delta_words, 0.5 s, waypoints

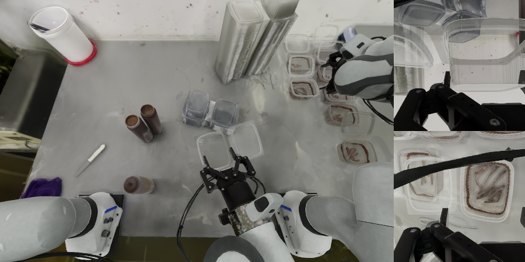R 523 561 446, 1 92 40, -3 40 -91, 87. L 62 493 110, -31 34 89, -95 -7 -31, 82. Camera 717, 0 94 35, 100 0 0

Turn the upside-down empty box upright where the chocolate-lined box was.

R near 1 cw 1 open 1 L right 2 down 1 near 6 tipnear 13 cw 14 tipleft 37 open 1
